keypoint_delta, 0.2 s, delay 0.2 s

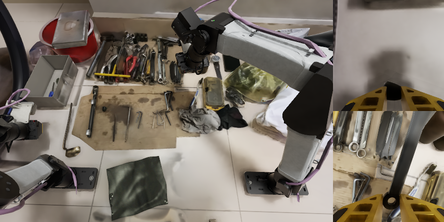R 72 458 419, -11 91 41, 96 -1 27, 17. L -522 564 216, -25 87 42, 97 22 12, 13. Camera 617, -1 89 46, 100 1 0

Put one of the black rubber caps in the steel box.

R500500500516500505484500495 L540423542505508482513511485
